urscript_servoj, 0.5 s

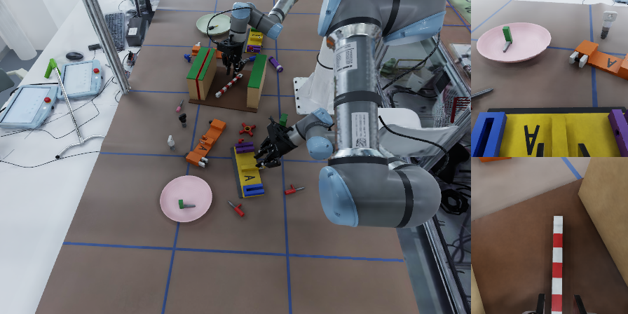R joints 30 -56 93 -71 106 17, 450 -73 75, 16 23 -96, 82 -57 0, 34. L joints 0 -72 -119 -114 -45 -105, 316 444 62, 69 13 -71, 19 -98 0, 40. Camera 377 1112 1026, 3 -58 -82, -100 -4 0
servoj([0.5207, -0.9706, 1.6309, -1.2357, 1.8442, 0.2957]) # right
rq_move(155) # right
servoj([-0.0059, -1.2528, -2.0849, -1.9825, -0.7919, -1.8359]) # left
rq_move(140) # left

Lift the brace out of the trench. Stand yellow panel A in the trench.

servoj([0.5094, -0.9548, 1.5594, -1.1784, 1.8345, 0.3022]) # right
rq_move(156) # right
servoj([-0.0531, -1.2974, -2.0098, -2.0504, -0.8209, -1.7827]) # left
rq_move(139) # left
